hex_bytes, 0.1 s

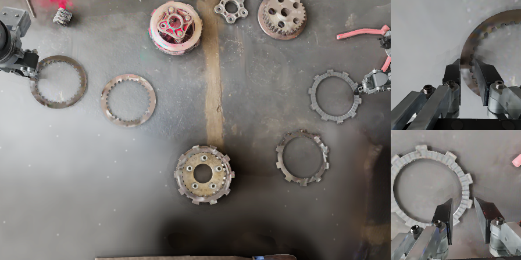R 420 666 176, 0 100 0, 99 0 14, 25. L -258 687 198, 0 100 0, 99 0 -14, 16. Camera 699, 10 99 13, 100 -10 0

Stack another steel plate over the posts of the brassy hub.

800800800800800800BFA800800800800800800FFF
